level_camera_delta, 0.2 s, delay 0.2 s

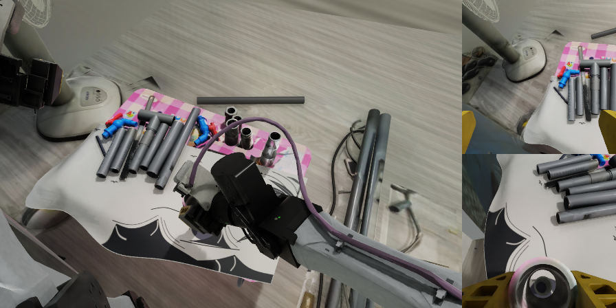R -77 544 252, -70 60 39, 46 -4 89, 39. L -326 291 353, -16 59 79, 94 34 -6, 94. Camera 701, 0 83 56, 100 0 0

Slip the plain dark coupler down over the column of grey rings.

R500512501500498496493 L500500500
